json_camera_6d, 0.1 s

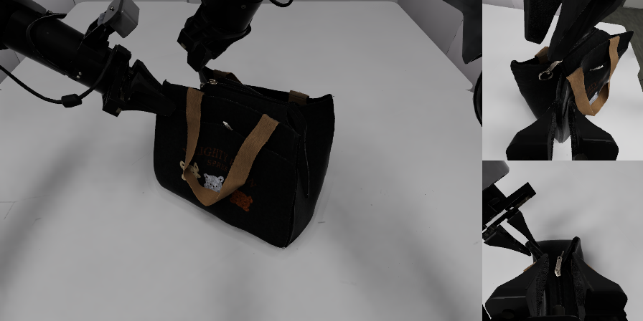R -52 -149 455, -43 37 82, 57 -59 57, 32. L -110 -84 474, 76 38 54, 18 67 -72, 14. Camera 443, 0 -71 -71
{"right": {"position": [-0.052, -0.149, 0.455], "rotation": [-0.701, -0.712, -0.042, 0.570, -0.595, 0.567], "gripper": 0.032}, "left": {"position": [-0.110, -0.084, 0.474], "rotation": [0.629, -0.641, -0.439, 0.179, 0.669, -0.721], "gripper": 0.014}}

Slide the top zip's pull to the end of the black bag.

{"right": {"position": [-0.053, -0.144, 0.454], "rotation": [-0.699, -0.714, -0.024, 0.569, -0.576, 0.587], "gripper": 0.032}, "left": {"position": [-0.110, -0.082, 0.476], "rotation": [0.639, -0.630, -0.441, 0.179, 0.680, -0.711], "gripper": 0.000}}
